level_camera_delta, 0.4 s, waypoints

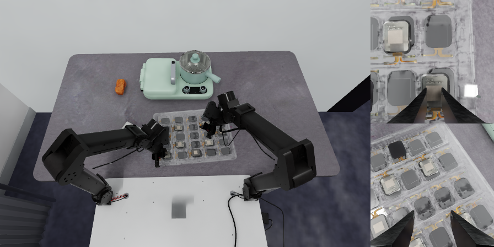R 92 791 433, -57 79 23, 37 0 93, 40. L -79 882 328, 42 91 3, 9 0 -100, 16. Camera 916, 1 88 48, 100 -2 0

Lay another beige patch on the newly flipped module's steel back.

R500500500500500500499 L500507499500500501493
